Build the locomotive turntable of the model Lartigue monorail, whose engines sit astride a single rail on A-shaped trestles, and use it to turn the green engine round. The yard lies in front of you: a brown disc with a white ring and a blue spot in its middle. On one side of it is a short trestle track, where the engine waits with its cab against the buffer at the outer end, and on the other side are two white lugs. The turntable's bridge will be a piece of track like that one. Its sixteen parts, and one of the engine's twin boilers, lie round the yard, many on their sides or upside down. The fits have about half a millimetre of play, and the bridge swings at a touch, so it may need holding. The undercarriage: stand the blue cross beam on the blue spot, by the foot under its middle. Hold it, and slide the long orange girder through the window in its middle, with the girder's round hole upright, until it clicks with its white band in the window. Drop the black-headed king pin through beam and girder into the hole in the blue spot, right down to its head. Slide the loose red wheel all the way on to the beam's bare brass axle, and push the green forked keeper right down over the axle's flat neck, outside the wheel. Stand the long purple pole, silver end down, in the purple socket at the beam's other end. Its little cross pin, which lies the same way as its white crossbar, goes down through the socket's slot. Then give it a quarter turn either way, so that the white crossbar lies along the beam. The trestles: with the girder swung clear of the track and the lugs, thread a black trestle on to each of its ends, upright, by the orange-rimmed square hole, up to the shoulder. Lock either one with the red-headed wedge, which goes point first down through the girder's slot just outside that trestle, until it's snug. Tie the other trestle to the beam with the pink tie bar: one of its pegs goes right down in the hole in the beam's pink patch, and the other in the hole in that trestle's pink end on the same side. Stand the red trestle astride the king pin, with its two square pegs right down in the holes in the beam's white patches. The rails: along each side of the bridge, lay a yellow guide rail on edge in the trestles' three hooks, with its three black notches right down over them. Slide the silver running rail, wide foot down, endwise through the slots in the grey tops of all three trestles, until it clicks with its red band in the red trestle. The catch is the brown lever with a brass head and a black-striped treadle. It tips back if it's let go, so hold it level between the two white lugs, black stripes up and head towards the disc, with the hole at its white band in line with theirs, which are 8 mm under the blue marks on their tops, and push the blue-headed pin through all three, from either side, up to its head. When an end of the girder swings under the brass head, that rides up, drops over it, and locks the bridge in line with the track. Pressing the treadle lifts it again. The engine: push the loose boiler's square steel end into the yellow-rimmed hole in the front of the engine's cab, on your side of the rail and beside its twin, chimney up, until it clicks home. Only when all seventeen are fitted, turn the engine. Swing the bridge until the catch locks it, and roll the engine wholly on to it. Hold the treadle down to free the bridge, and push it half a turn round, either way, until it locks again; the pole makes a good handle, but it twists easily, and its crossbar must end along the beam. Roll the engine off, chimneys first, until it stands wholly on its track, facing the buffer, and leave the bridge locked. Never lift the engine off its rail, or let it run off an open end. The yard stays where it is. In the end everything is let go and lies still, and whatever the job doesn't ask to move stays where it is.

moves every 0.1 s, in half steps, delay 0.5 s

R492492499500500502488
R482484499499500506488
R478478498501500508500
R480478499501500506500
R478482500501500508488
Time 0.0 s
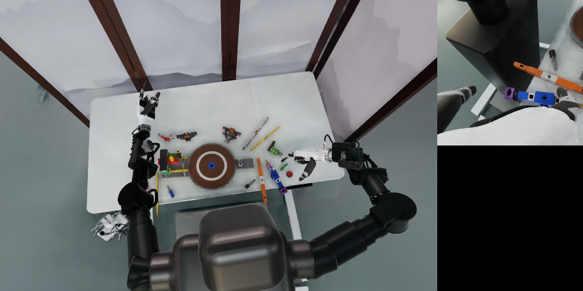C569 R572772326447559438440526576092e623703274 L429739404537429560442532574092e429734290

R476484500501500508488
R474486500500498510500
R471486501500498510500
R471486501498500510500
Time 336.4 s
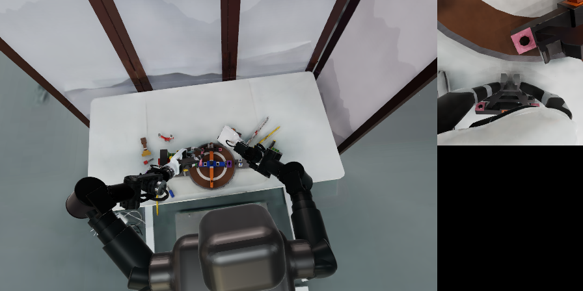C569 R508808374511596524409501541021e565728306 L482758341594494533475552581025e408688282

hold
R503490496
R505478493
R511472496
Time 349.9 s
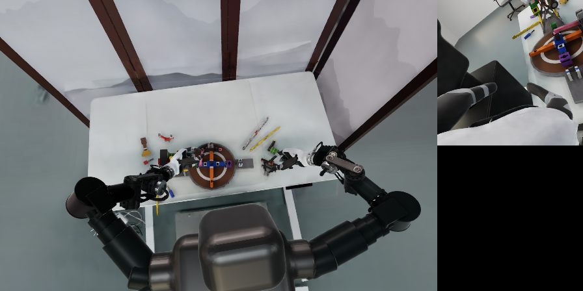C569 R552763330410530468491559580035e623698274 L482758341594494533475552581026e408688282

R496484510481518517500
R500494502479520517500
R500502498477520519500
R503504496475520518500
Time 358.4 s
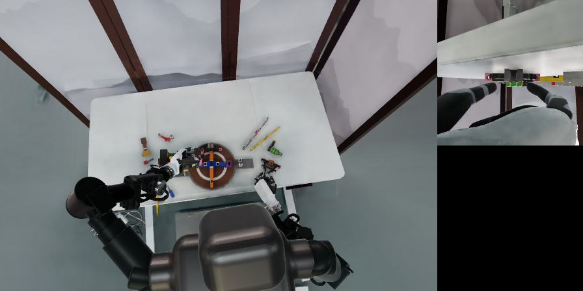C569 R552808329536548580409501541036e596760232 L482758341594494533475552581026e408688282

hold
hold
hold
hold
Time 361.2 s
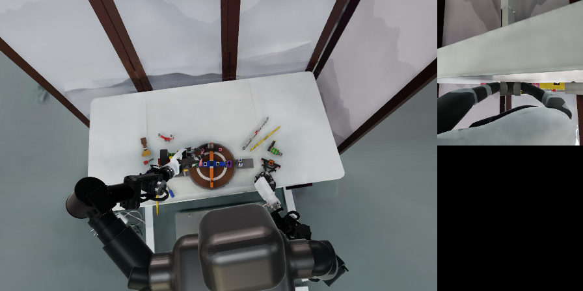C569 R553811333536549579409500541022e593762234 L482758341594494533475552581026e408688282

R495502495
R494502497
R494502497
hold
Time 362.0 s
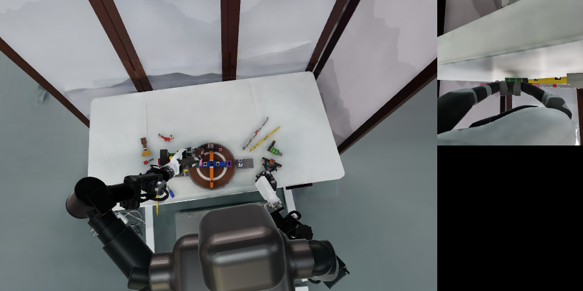C569 R553809333536549579409500541022e593761233 L482758341594494533475552581026e408688282

R502476500511486482490 L473494492500492500500
R502480498511486482490 L473492494
R500482500511486482490 L473492494502496500500
R500476502512486478490 L485494495
R498470502514484476490 L494498499
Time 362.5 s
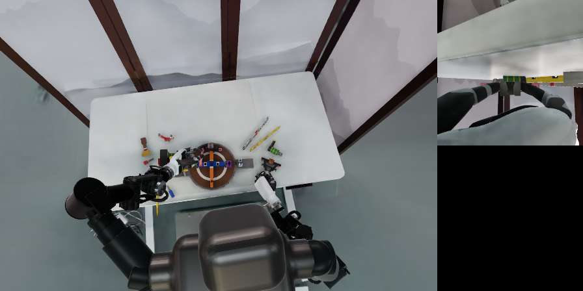C569 R552807333535547581408502538022e594761233 L480758341594494535474552581026e407688281

R498478502511488484490e510494500
R498480502511490484490e508494499
R492478497513488480490
R496480497511490484490
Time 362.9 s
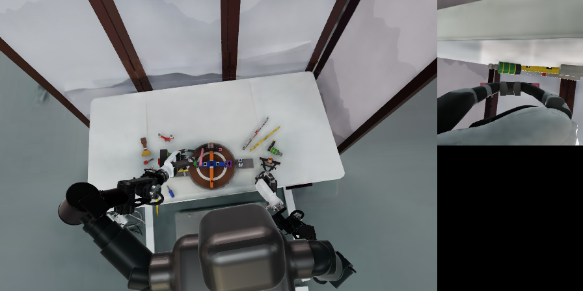C569 R552804332532536588405513529022e598759233 L475757339592494538471552580026e404687278

R496480497513490484490
R492474497515486480490
R496476501513490484490
R496476501515490482490
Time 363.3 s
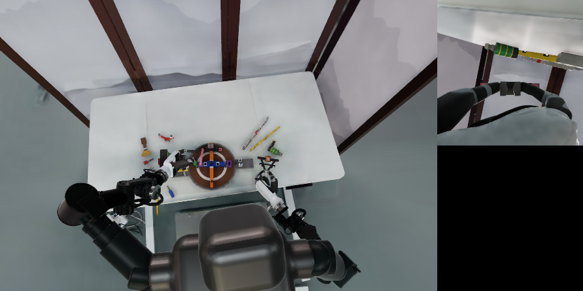C569 R551799332527523593405524522022e601757234 L475756339592494538471552580026e404687278

R490474498518488479490
R494478499513492482490
R492478499515492484490
R488474496517488481490
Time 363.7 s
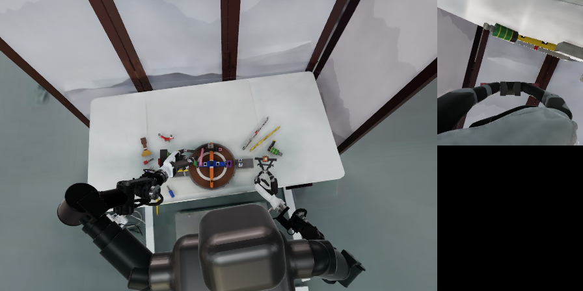C569 R549795331522511597407534517022e604755235 L475756339592494538470552580026e403687278

R492478499515490484490
R494478499517492484490
R488476498519490481490
R490478498515492484490
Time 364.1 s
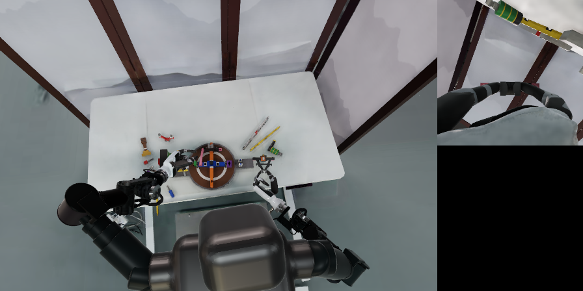C569 R547790330516499599412545515022e607753236 L475756339592494538471552580026e403687278

R490478498517492484490
R487476496522490479490
R492482499517494484490
R492480499516494486490
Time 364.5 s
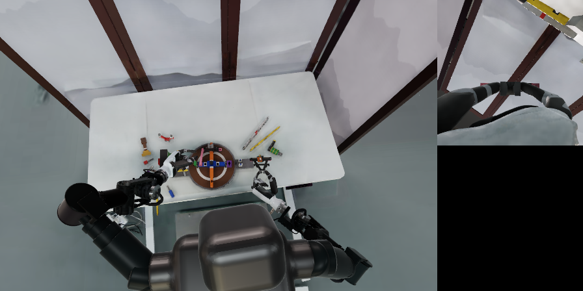C569 R545786329507485599417554514022e609751237 L475756339592494538471552580026e403687278

R487478496521490481490
R490482498516492486490
R490482498518494487490
R485478495525492482490
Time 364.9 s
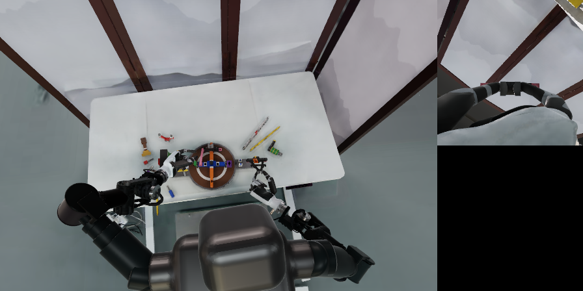C569 R542782328499473596423562516022e610750238 L475756339592494538471552580026e403687278

R488484498516494486490
R490484498516494486490
R485480493525492482490
R490484498518494489490
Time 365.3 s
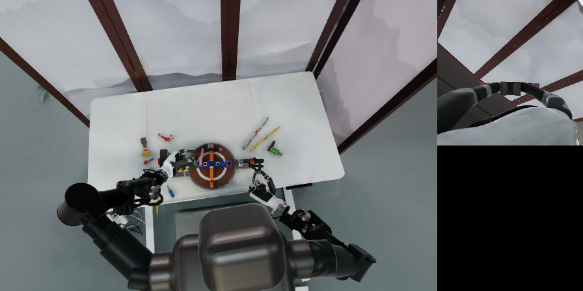C569 R540779327490462592429568521022e611749239 L475756339592494538471552580026e403687278

R488486498518494489490
R483482493527492482490
R490488498518496489490
R490490498518494489490
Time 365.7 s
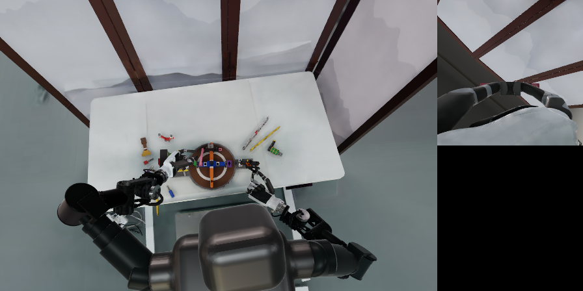C569 R537776325480450584437572528022e612749241 L475756339592494538471552580026e403687278

R483486493527492484490
R481484495531492483490
R481484495531490483490
R481484495531490483490
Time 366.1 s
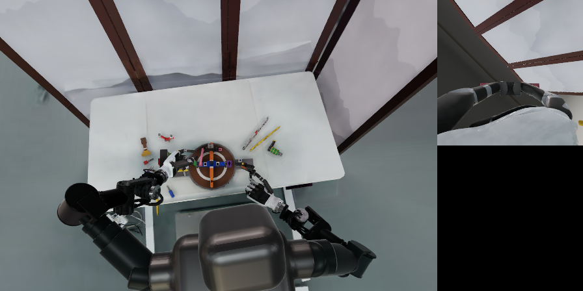C569 R534772324470440575442573536022e612749242 L475756339592494538471552580026e403687278

R479486494531492485490
R479488494531492485490
R479488494532490487490
R479488494532490487490
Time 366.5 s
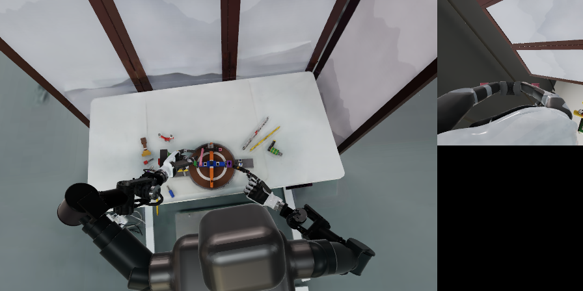C569 R530770322459432560448572546022e611750244 L475756339592494538471552580026e403687278

R477490494532490487490
R479490494532490487490
R479492494532490487490
R479492494532490489490
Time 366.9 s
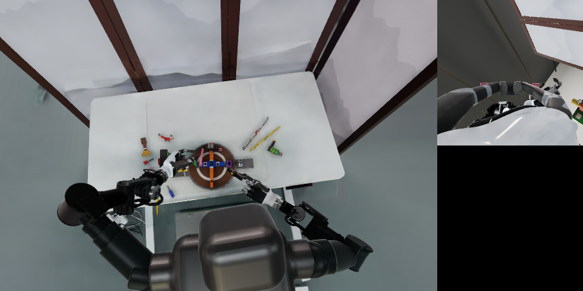C569 R525768320446426540453566559022e610750247 L475756339592494538471552580026e403687278

R478494496532488489490
R478496496534488489490
R479494494534488489490
R477496494532488489490
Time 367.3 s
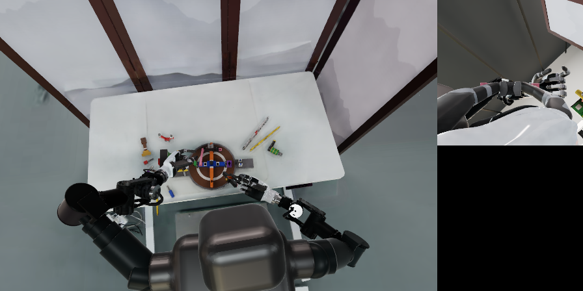C569 R521766317436425517455555570022e609752251 L475756339592494538471552580026e403687278

R478496496534488489490
R478496496534488491490
R478496498532488491490
R478498498532486491490e490496539
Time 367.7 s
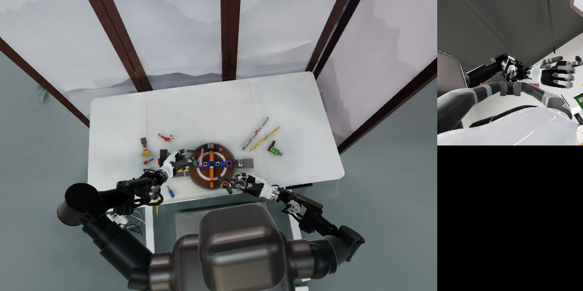C569 R516766315428431493452541578022e606753255 L475756339592494538471552580026e403687278

R478500496534486491490e489494541
R480500499534486491490
R478500496532486491490
R478502496532486491490
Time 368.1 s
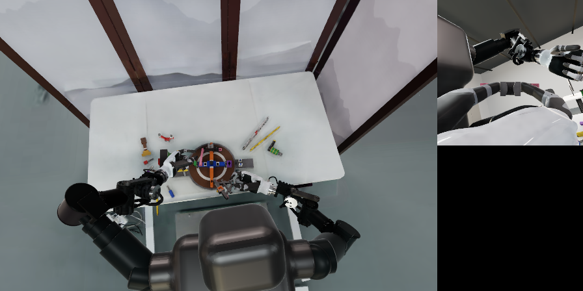C569 R512767313425441470448526581022e604754260 L475756339592494538471552580026e403687278

R478504496532484491490
R478504496532484491490
R478504498532484491490
R480506499532484491490
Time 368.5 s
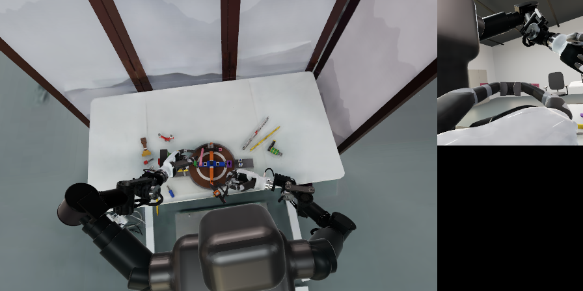C569 R508768311425457450441511580022e601753267 L475756339592494538471552580026e403687278

R480506499532484489490
R480506499532484489490
R480506499532482491490
R480508501532482491490
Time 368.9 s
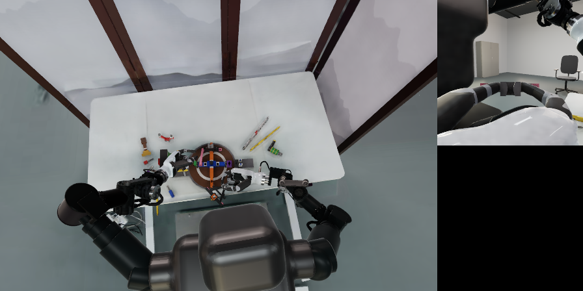C569 R503770310429476434432498573022e598753273 L475756339592494538471552580026e403687278

R479510503532484489490
R482510501530484489490
R482510501530482489490
R481510503530482489490
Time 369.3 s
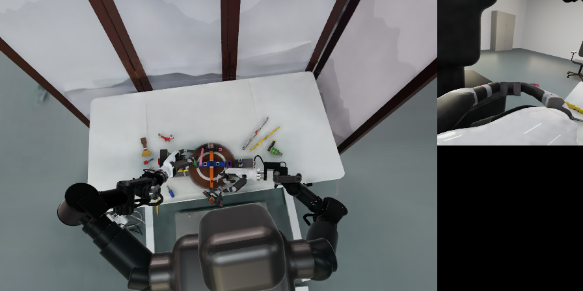C569 R500773308437499422423489563022e595751279 L475756339592494538471552580026e403687278

R481508503530482489490
R484510501531482487490
R483510503531482487490
R487504504519490493490
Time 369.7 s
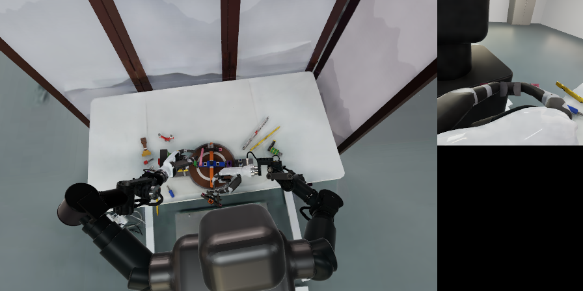C569 R496777307449522417414484549022e592748286 L475756339592494538471552580026e403687278

R489502504517490495490
R492512501522486489490
R488504502519488493490
R489504504517490493490
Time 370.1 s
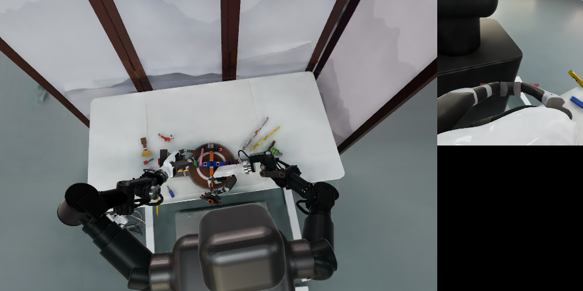C569 R494781307463544418407484533022e588744292 L475756339592494538471552580026e403687278

R491508505520488491490
R489504504520488491490
R489504504520490491490
R493504505518490491490
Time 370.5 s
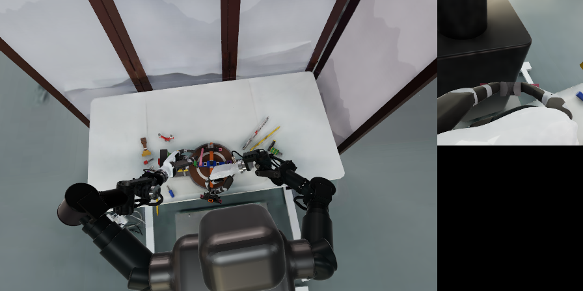C569 R492783307473557423404486523022e585741295 L475756339592494538471552580026e403687278

R493504503516490490490e485474520
R493502503513492492490e489476518
R492496509515492494490
R497500508515490492490
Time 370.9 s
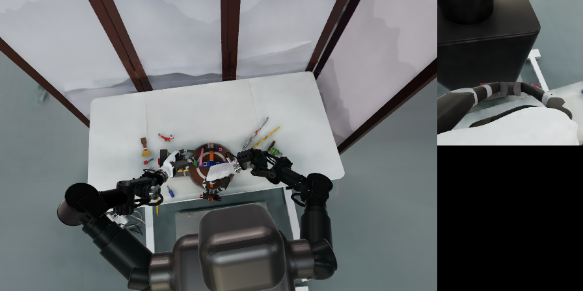C569 R490786307483569429401490514022e582738298 L475756339592494538471552580026e403687278

R495500507516490490490
R495500507513492492490
R495498505509494495490
R497498508507496497490
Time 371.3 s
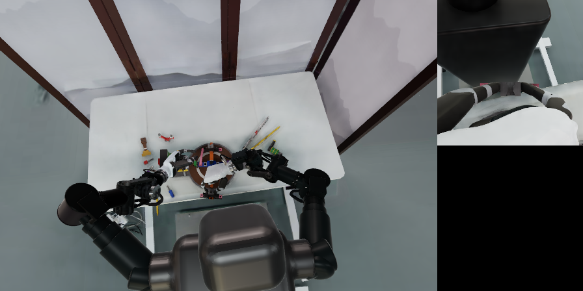C569 R490787308492576436400496507022e580735301 L475756339592494538471552580026e403687278

R498498510507498497490
R498500510505498497490
R500500510505498497490
R498498510505496497490e492480511
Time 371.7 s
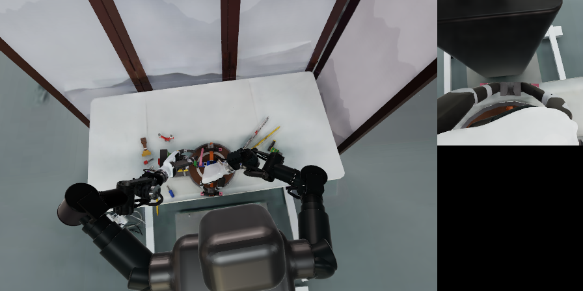C569 R489788309500582443400501501022e577732303 L475756339592494538471552580026e403687278

R499498508505496497490e492480509
R496494510
R497496504
hold
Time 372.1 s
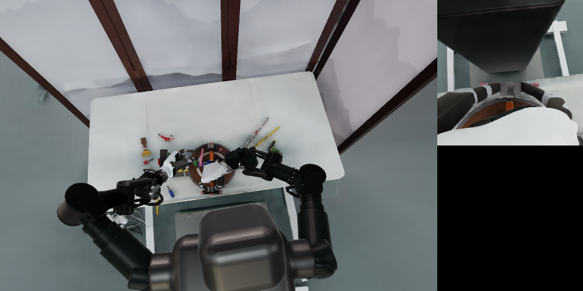C569 R489788310503584446400503499022e576731304 L475756339592494538471552580026e403687278

hold
R501500504501500504490
R501500508503502507490
R507504509501502506490
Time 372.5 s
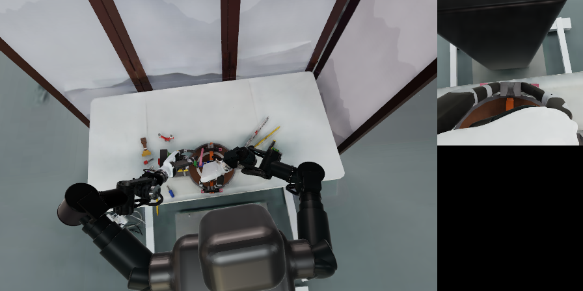C569 R489788311506585448400505498022e575728305 L475756339592494538471552580026e403687278

R505502509
R505502509
R503502507
R501502508
R501502508
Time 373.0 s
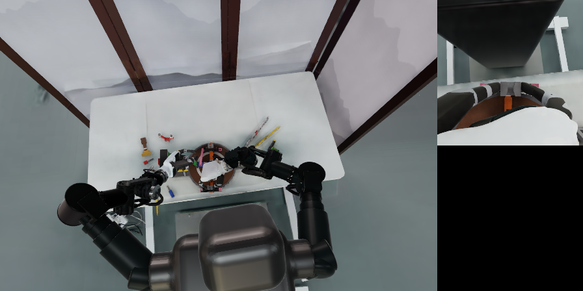C569 R488788312503586449400502498022e575729305 L475756339592494538471552580026e403687278

R499500506e497486506
R499498508e497484508
R500494514
R501498508
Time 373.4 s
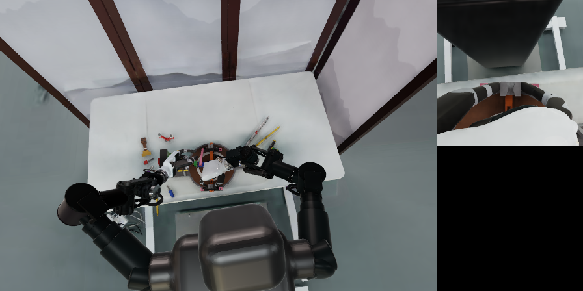C569 R489788314502586449400501498022e575729305 L475756339592494538471552580026e403687278

R499498504
hold
hold
hold
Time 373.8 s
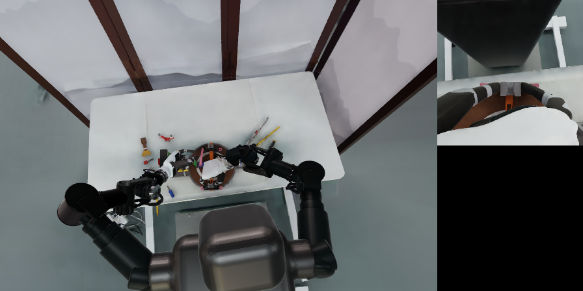C569 R489789315502586449400501498022e575727306 L475756339592494538471552580026e403687278

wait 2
R501500508
R499500516
R499502516
R498502514
R498502512
R498500512
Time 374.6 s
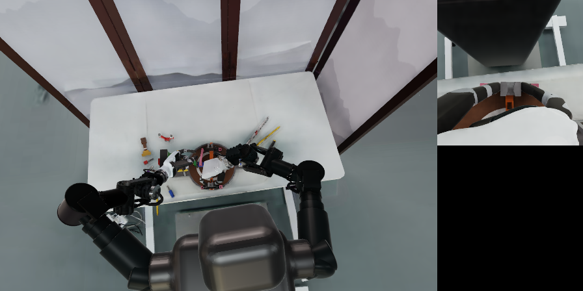C569 R489788316502586449400501498022e574727306 L475756339592494538471552580026e403687278

R500500510
R501500508
R499502506e491486507
R499502506e491484507
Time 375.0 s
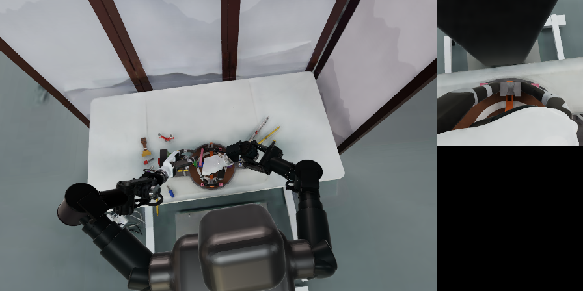C569 R489789319501586449400501498022e573726306 L475756339592494538471552580026e403687278

R498496510
R499498508
R499500508
R499500504
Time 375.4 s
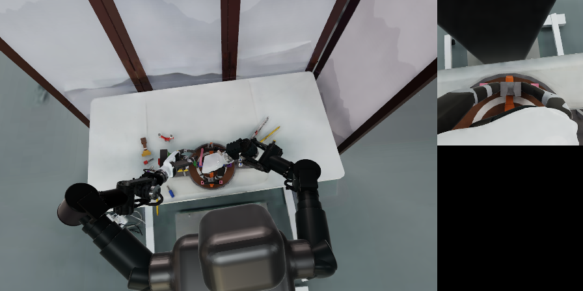C569 R489789321502586449400501498022e571726307 L475756339592494538471552580026e403687278

R499500504
R499500506
R499502506
R499502504
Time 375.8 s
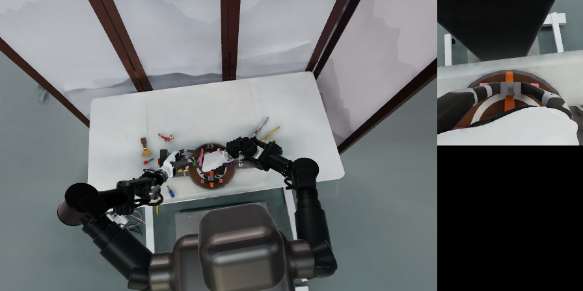C569 R489789323501586449400501498022e570724307 L475756339592494538471552580026e403687278

R499500504
R499500506e491488505
R499502506e491488505
R497496506
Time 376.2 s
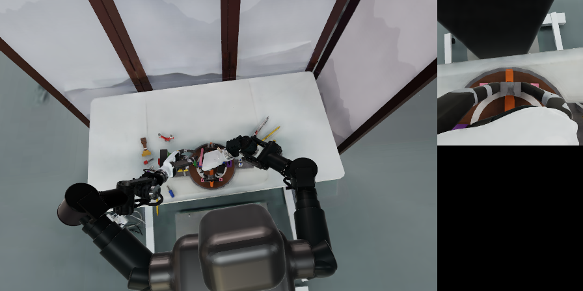C569 R489789324501586449400501499022e569723307 L475756339592494538471552580026e403687278

R498498500
hold
hold
hold
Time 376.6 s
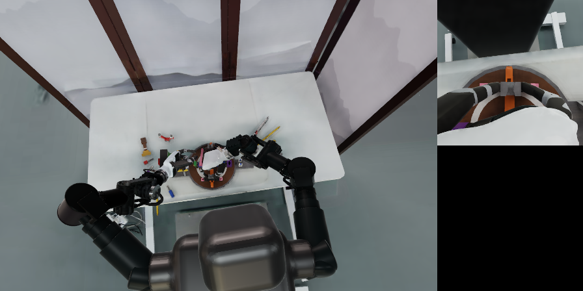C569 R489789325502586449400501498022e568723308 L475756339592494538471552580026e403687278

R500500498500500500514 L491496503498500514500
R500500500500500500509 L483492505495500530500
R500498500500500500519 L481482507498500526500
R502498500500500500516 L481480505501500516500
R502498500500500500509 L475486502500500514500
R504498501 L473488502499502516500
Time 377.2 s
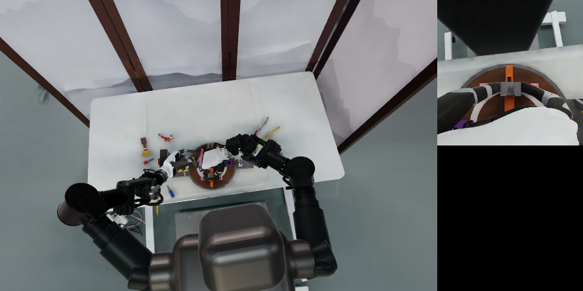C569 R489789325502586449400501498022e567722308 L474757339592496538469552580026e404686277

L481488503500502512500
R502496500 L481492505500500510500
R500492502 L475498504500500510500
R500490502 L471498503500500512500
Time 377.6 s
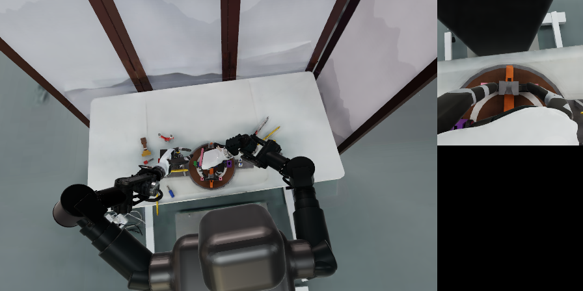C569 R489788325502586449400501498035e567722308 L470755340592512539461548578026e405679275

R500490502 L471498503500500512500
R500492502 L471498505500500512500
R500494502 L473498504500500510500
R500492502e499484504 L475500502501502508500
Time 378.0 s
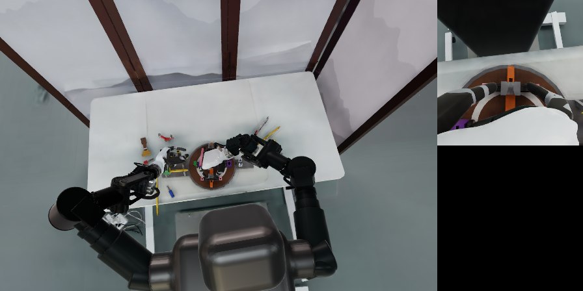C569 R489788325502586449400501498035e568721308 L465754340590521537457545579026e405675273

R502490502e501482504 L475504502500502510500e509486497
R501486506 L473506504500500510500e510486500
R500488502 L477504504500502510500
R500488502 L475506504500502510500
